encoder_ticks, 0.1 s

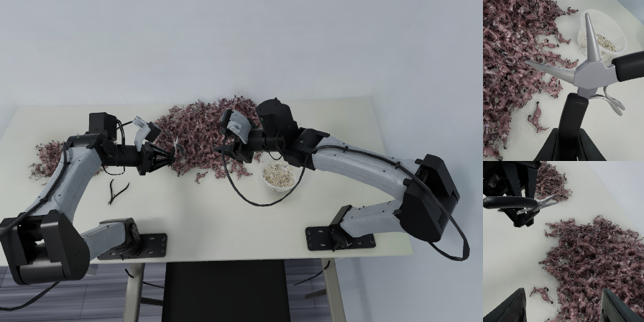R joints 48 73 50 -3 -21 -16, 221 27 219, 29 86 -42, 96 -28 9, 52. L joints 3 64 43 -53 57 40, 210 180 162, 20 -83 -53, -77 -46 43, 13. Camera -179 -17 837, 48 -1 -88, -4 -100 -1
2594,2881,2615,2011,1810,1864,52,2081,2775,2542,1449,2692,2499,13

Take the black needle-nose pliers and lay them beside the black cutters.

2637,2972,2694,1828,1923,2052,51,2165,2801,2604,1212,2531,2708,0
